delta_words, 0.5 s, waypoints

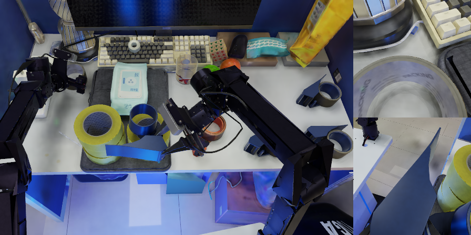R 1 639 304, -77 48 -42, -49 -1 87, 41. L -320 809 641, 24 61 75, 95 0 -31, 86. Camera 858, 5 86 51, 100 -6 0

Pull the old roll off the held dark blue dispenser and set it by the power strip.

R right 0 tipaway 1 close 41 L left 5 down 29 away 6 tipaway 1 ccw 1 close 37
